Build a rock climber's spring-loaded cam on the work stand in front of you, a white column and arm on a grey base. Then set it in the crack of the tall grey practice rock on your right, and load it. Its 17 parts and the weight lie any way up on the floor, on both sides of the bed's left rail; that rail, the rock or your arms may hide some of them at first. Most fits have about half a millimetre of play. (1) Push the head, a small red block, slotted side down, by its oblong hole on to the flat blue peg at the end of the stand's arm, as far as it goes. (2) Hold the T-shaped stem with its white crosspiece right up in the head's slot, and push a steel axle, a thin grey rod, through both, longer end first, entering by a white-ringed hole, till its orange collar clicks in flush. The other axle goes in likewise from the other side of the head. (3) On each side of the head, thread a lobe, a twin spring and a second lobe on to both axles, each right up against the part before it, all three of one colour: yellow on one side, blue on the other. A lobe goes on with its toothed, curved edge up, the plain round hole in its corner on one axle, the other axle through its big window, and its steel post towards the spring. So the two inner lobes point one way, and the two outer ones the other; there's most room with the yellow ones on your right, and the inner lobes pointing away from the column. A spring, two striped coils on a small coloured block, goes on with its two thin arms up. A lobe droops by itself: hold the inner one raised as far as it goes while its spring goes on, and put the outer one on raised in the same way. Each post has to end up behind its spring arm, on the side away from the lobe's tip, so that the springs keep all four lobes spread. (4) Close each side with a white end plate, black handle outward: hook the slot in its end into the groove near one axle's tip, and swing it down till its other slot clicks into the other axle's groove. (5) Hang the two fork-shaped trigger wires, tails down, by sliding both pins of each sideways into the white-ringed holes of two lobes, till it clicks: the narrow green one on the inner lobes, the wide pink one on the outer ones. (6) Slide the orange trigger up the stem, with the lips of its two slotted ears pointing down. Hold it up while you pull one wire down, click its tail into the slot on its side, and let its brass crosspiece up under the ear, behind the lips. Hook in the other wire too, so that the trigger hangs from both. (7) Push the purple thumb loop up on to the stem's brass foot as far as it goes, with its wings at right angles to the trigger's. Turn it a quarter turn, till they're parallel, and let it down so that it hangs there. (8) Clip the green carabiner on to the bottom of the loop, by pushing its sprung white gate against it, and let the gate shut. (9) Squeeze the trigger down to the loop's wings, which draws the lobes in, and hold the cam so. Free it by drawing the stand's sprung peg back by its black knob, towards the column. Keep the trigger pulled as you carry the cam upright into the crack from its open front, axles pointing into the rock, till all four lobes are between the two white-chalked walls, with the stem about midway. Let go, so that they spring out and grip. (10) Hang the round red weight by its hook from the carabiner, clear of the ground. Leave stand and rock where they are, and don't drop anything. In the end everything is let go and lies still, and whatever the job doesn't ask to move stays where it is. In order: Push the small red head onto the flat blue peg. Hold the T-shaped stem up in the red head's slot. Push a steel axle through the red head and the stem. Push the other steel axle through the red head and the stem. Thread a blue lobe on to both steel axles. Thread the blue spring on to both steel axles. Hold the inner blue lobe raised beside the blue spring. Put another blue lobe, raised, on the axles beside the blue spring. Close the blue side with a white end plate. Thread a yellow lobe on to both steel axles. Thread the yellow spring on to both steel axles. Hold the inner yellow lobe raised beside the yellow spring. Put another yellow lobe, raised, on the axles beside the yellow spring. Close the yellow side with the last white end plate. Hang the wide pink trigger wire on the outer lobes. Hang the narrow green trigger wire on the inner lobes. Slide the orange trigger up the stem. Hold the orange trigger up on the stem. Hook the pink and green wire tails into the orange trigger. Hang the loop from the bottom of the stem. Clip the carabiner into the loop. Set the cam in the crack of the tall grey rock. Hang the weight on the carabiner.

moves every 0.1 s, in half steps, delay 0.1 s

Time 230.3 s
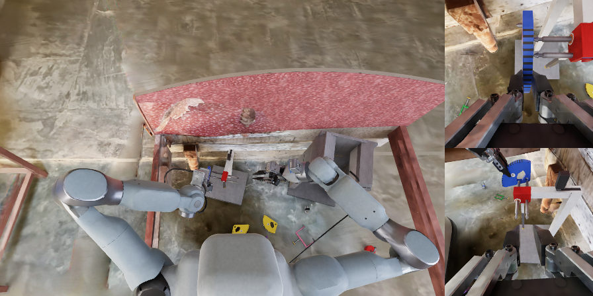C566 R535771336423563513516500599019e646717255 L483790335511586550597502476010e407664293

hold
L506496501499502502491
L510496499
L512494500498502504491
L513496498
L514496499e495518509
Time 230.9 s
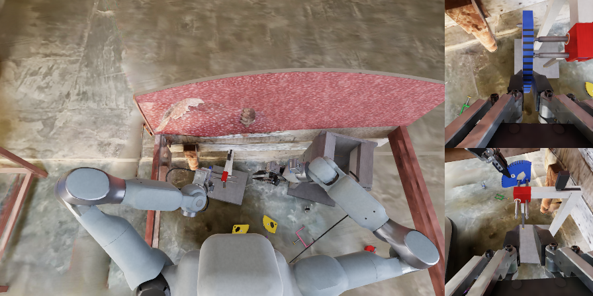C566 R535771336423563513516500599019e646717255 L485789335510587549597503475010e408664294

L513498498e487524507
L514498496496500500491
L515498497
L516496500497502501491
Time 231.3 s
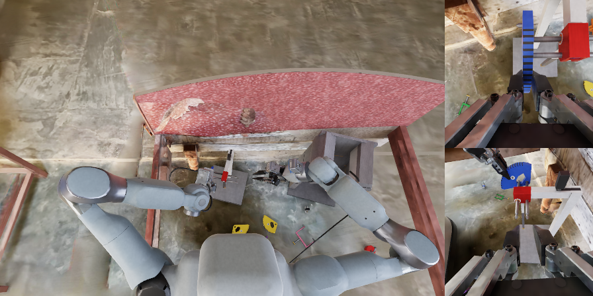C566 R535771336423563513516500599019e646717255 L487789334509588547597503475010e408666296

L515498497495502502491e493520508
L515496497e490526510
L517498498
L514498496
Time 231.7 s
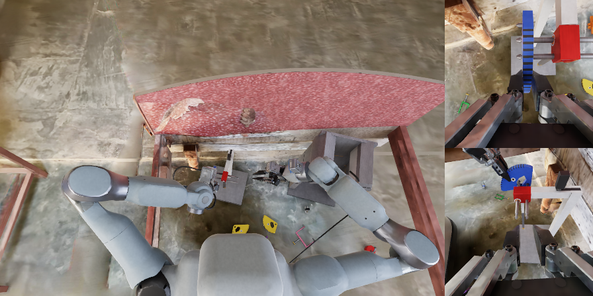C566 R535771336423563513516500599019e646717255 L490788334509589545597503475010e408669297

L513498498
L513498498e496524511
L514500496e492532511
L516500495
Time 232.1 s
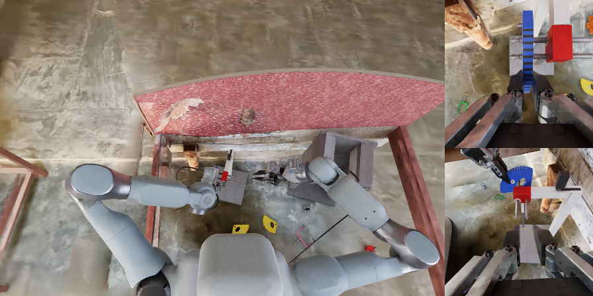C566 R535771336423563513516500599019e646717255 L492788333508589545597503475010e408671299

L518500496
L514498499
L515498497e499526511
L515498497e495532513
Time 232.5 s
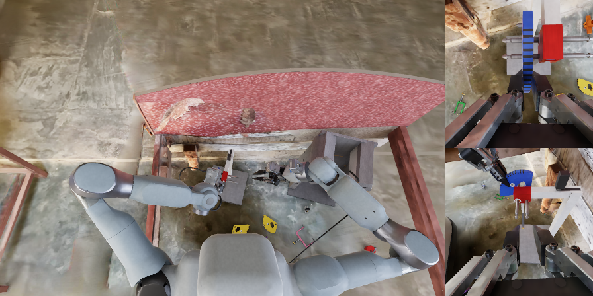C566 R535771336423563513516500599019e646717255 L494788333509589545597503475010e409673301

L516500495
L515498497
L517498498
L515498497e500526512
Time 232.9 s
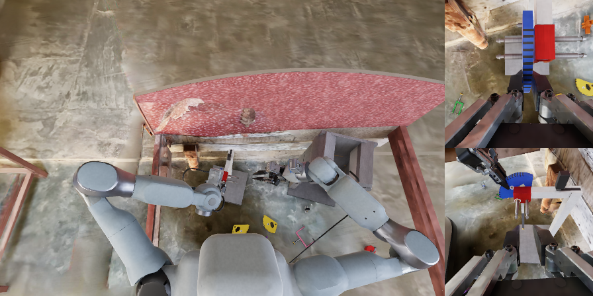C566 R535771336423563513516500599019e646717255 L497788332509589545597503475010e409678303

L509498500e494526506
L505500498
L504498500
L505498498
